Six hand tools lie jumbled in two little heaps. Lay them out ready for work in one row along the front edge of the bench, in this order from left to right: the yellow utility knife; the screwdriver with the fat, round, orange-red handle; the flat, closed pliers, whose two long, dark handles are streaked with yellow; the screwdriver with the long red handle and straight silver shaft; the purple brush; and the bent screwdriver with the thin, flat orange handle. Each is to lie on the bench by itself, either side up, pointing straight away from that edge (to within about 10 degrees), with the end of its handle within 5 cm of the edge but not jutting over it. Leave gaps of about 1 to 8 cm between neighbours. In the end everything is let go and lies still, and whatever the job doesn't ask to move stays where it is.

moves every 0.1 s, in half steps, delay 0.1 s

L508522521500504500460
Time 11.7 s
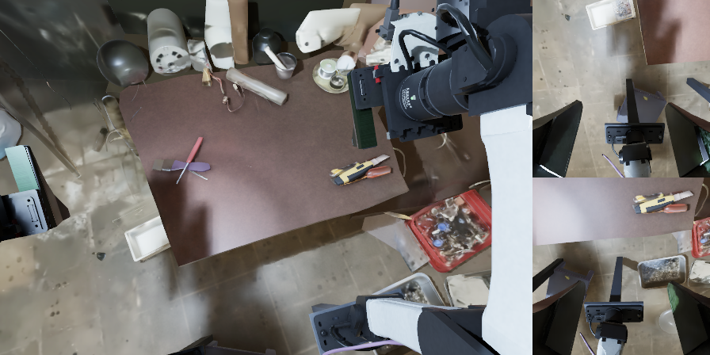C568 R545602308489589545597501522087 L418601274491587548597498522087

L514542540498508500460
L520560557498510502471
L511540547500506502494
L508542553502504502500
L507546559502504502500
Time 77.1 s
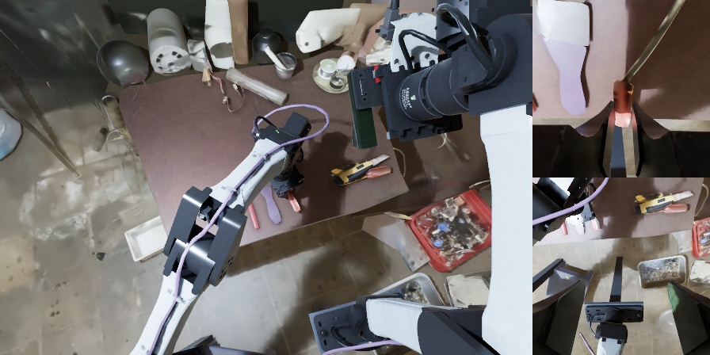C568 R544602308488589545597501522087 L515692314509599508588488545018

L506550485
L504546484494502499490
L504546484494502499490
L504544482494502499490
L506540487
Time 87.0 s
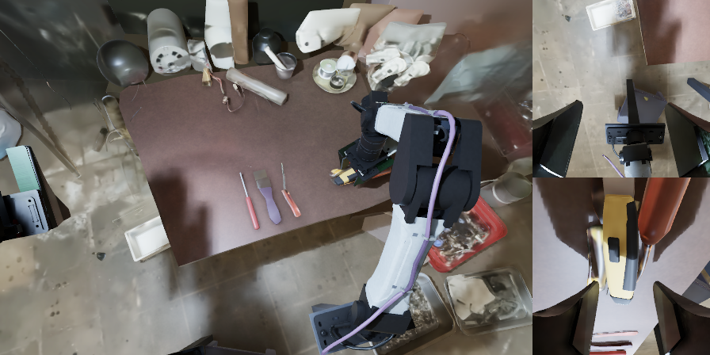C568 R560696328512599497548491413057 L418601274491587548598498522087

R504516504506500497500
R502514500
R502512496
R503512494
R503512494
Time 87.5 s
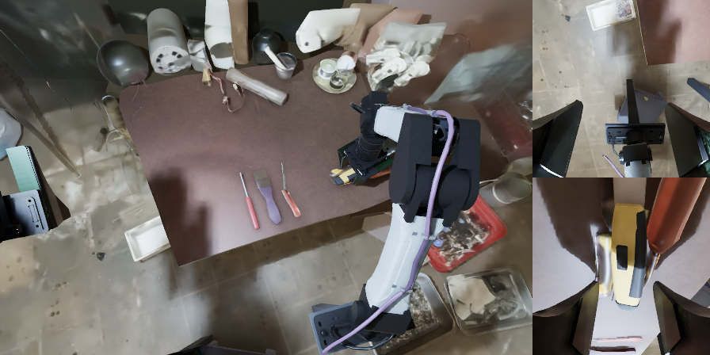C568 R560697330513599500548494413057 L418601274491587548598498522087

R503512492
R503508494
R502506498
hold
hold
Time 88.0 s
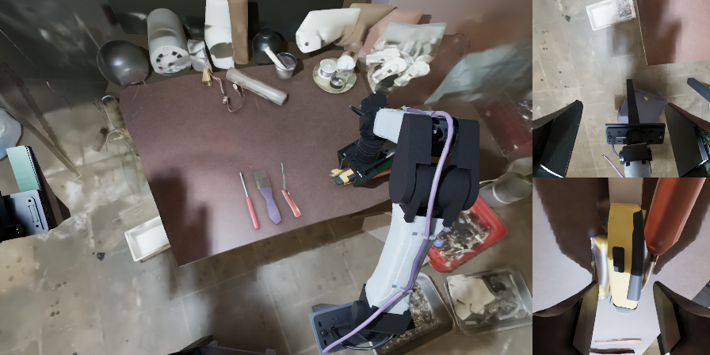C568 R560698329513599500548494413057 L418601274491587548598498522087

hold
R502502496500500498460
R502502496498500498460
R503504492496500498460
R502504486494500499469
R501504488494500499469
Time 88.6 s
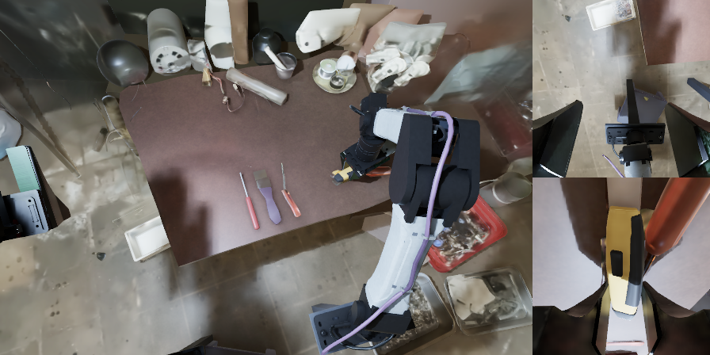C568 R560698331513599503548496412031 L418601274491587548598498522087

R501504488494500499469
R501482488
R501460488
R501426488
R501394488
R500398498
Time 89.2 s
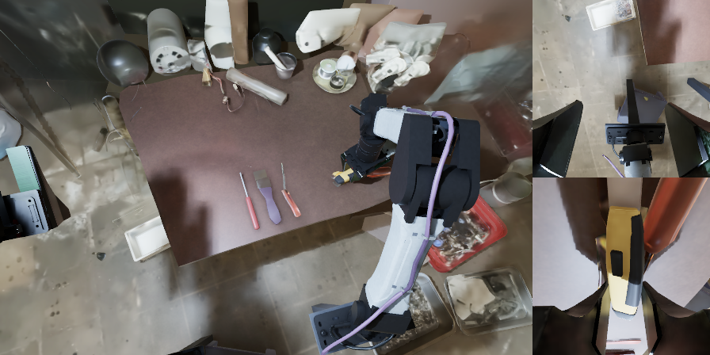C568 R560697328514599498548491413031 L418601274491587548598498522087

R497404524512500501490
R498422536518500502490
R496436536516500504490
R494440536516500504490
R496440540518500504490
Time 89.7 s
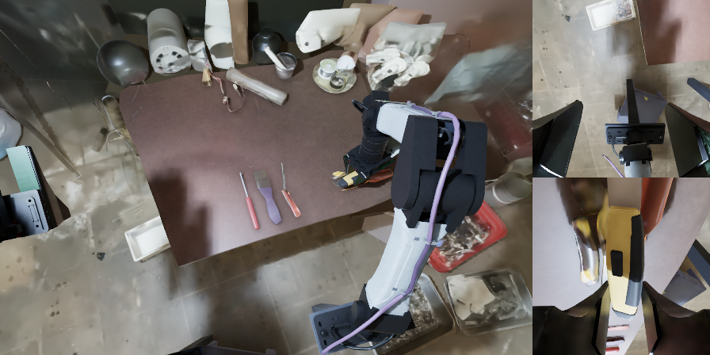C568 R561692325515598492548486413031 L418601274491587548598498522087

R494446538518500504490
R493460527514500504490
R492480513508500505490
R492498503501500506490
R492506497
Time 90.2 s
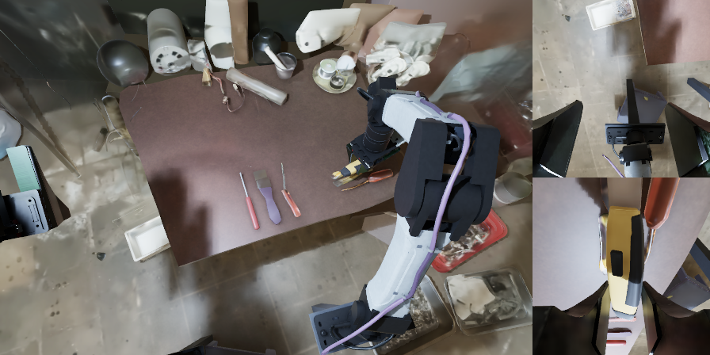C568 R561684330516599500548493412031 L418601274491587548598498522087

R494506499
R498506500
R500506500
R500506500
R500506500
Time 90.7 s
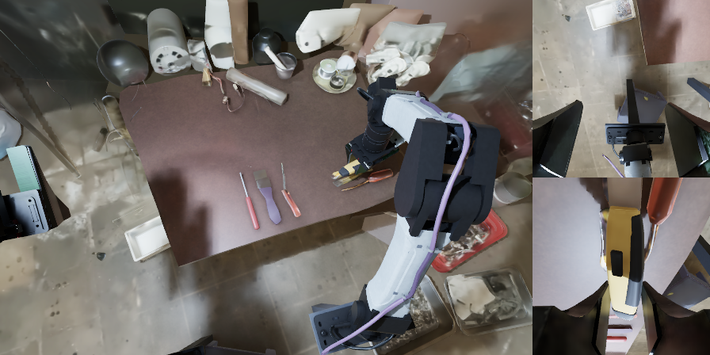C568 R560684329513599500548494412031 L418601274491587548598498522087

R502506500
R502506500
R502506500
R502504500
R502506500
R500504500
R473506489500492502490
R446506478498482502490
R421506467498474504490
R425500471500476504490
R424488477505476507490
R425480484509476507490
R418478479509472507490
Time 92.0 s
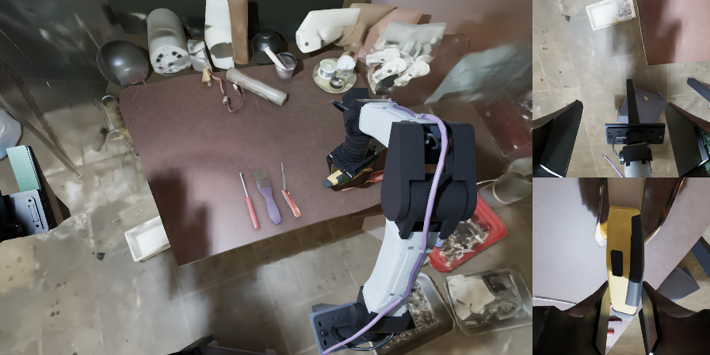C568 R548687323511599496559490420031 L418601274491587548598498522087

R431480484508476505490
R428484480507474507490
R426486478505474507490
R417486471505472507490
R432486478505478507490
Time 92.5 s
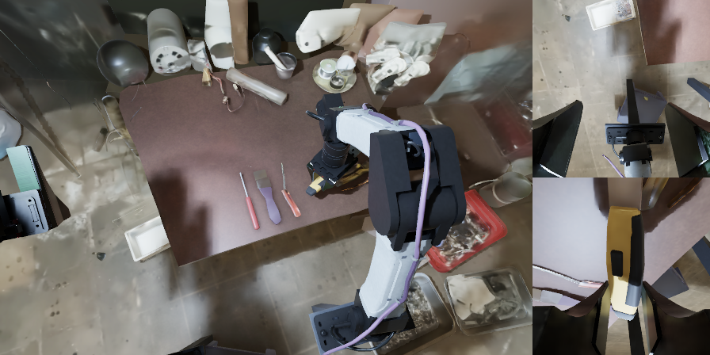C568 R535687318509600498571492430031 L418601274491587548598498522087

R430486476507476507490
R428486476507476507490
R417486471507472507490
R432484478507478507490
R430484478507478509490
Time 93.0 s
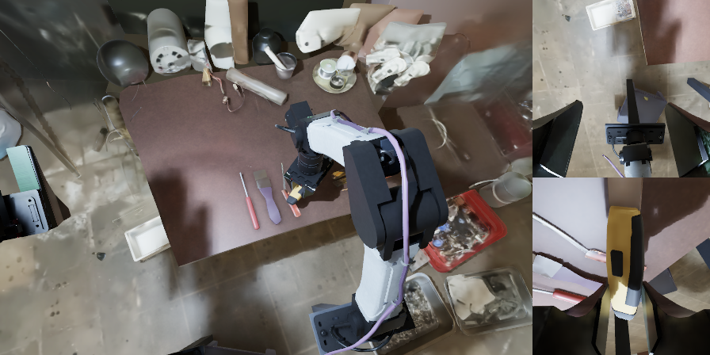C568 R520687313507600499582494443032 L418601274491587548598498522087

R428486476507478509490
R419486473507474509490
R432486476505478507490
R430486476505478509490
R426486480507476509490
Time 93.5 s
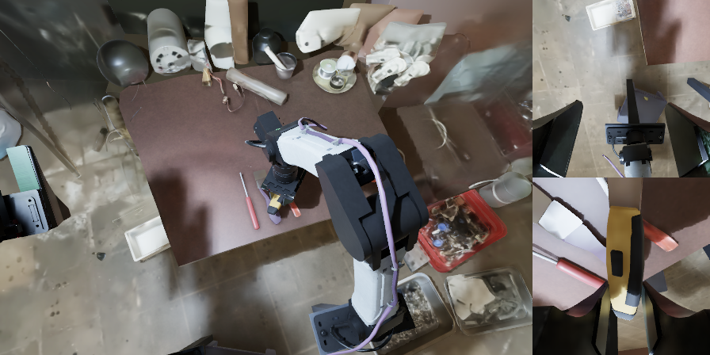C568 R507687307504600500590496457032 L418601274491587548598498522087

R414486478507474509490
R427488488507478509490
R423490487507478509490
R423496483505478509490
R414502478503472506490
